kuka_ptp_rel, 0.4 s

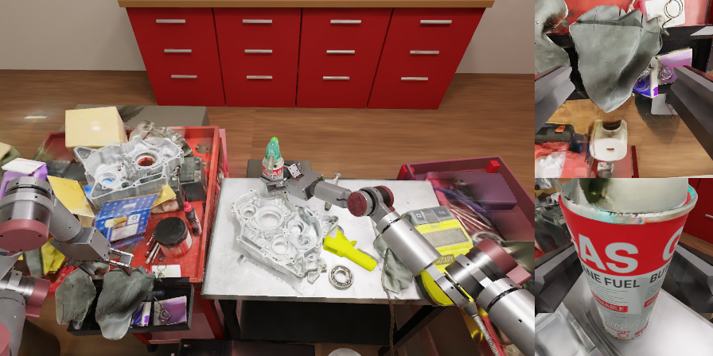R joints 165 -93 -123 -23 57 30 -25, 680 70 104, 66 62 -42, 69 -72 1, 66. L joints 34 47 -66 -115 -79 131 -70, 324 469 98, 4 0 -100, 1 -100 0, 82. Camera -7 45 857, 66 4 -75, 4 -100 -1

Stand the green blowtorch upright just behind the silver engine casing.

R: PTP_REL {A1 -0.17, A2 -0.35, A3 -0.01, A4 0.69, A5 1.34, A6 -1.29, A7 -1.75}
R: GRIP(49.7)
